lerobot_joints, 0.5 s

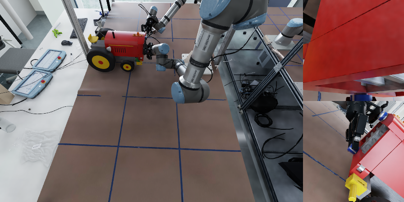R joints 40 -69 66 28 112 -25, 486 -214 141, 25 91 -34, 75 4 66, 30. L joints -23 -122 -85 -155 -84 -88, 460 0 130, 46 -65 -61, -4 -70 71, 33. Camera 375 1114 1009, 2 -56 -83, -100 -3 0
{"right_j1.pos": 39.5, "right_j2.pos": -69.1, "right_j3.pos": 65.7, "right_j4.pos": 27.8, "right_j5.pos": 111.8, "right_j6.pos": -24.6, "right_grip.pos": 34, "left_j1.pos": -23.0, "left_j2.pos": -122.4, "left_j3.pos": -85.3, "left_j4.pos": -155.3, "left_j5.pos": -84.2, "left_j6.pos": -88.0, "left_grip.pos": 37}

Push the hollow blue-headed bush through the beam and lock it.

{"right_j1.pos": 39.5, "right_j2.pos": -69.1, "right_j3.pos": 65.7, "right_j4.pos": 27.8, "right_j5.pos": 111.8, "right_j6.pos": -24.6, "right_grip.pos": 34, "left_j1.pos": -23.3, "left_j2.pos": -122.8, "left_j3.pos": -85.7, "left_j4.pos": -152.9, "left_j5.pos": -84.4, "left_j6.pos": -87.1, "left_grip.pos": 0}
